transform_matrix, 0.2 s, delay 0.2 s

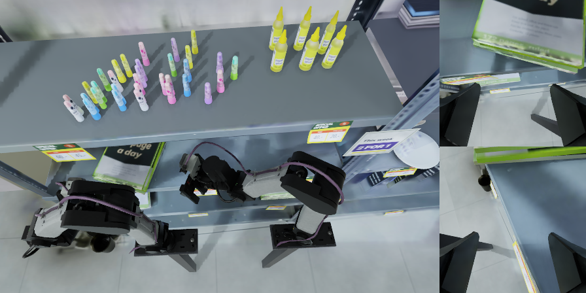R 189 155 67, 32 84 -44, 93 -36 0, 87. L 139 453 92, 90 -11 -43, -9 -99 6, 87. Camera -171 49 931, 50 -1 -87, -5 -100 -1
right matrix: 0.160 0.932 0.325 0.189 0.411 -0.362 0.837 0.155 0.897 0.000 -0.441 0.067; gripper: 0.087
left matrix: 0.435 -0.089 0.896 0.139 0.014 -0.994 -0.106 0.453 0.900 0.058 -0.431 0.092; gripper: 0.087

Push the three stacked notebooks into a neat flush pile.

right matrix: 0.159 0.929 0.335 0.182 0.401 -0.371 0.837 0.123 0.902 0.001 -0.432 0.085
left matrix: 0.435 -0.089 0.896 0.139 0.014 -0.994 -0.106 0.453 0.900 0.059 -0.432 0.092
